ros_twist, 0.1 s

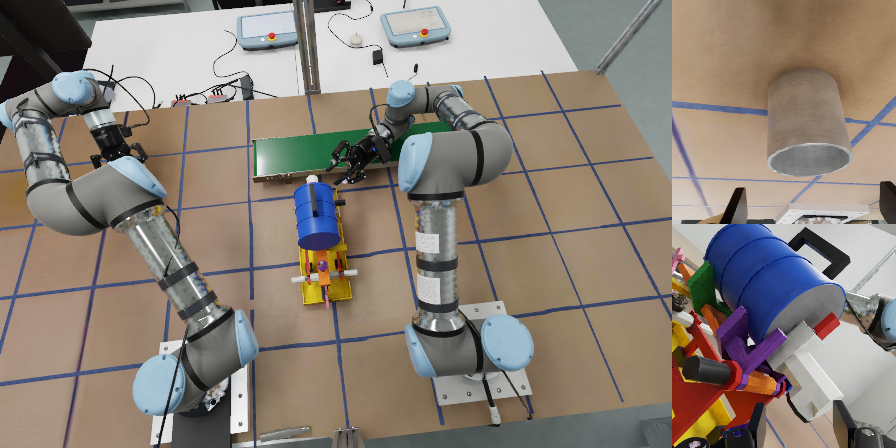R 526 -48 149, -59 81 2, 57 40 72, 48. L 619 595 107, -68 -18 -71, 25 -97 1, 87. Camera -36 -11 1019, 42 -3 -91, -11 -99 -2

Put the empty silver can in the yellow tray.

right_twist: {linear: {x: 0.000, y: 0.000, z: 0.000}, angular: {x: 0.00, y: 0.00, z: 0.00}}
right_gripper: {position: 0.048}
left_twist: {linear: {x: 0.034, y: 0.010, z: 0.031}, angular: {x: 0.00, y: 0.00, z: 0.00}}
left_gripper: {position: 0.087}
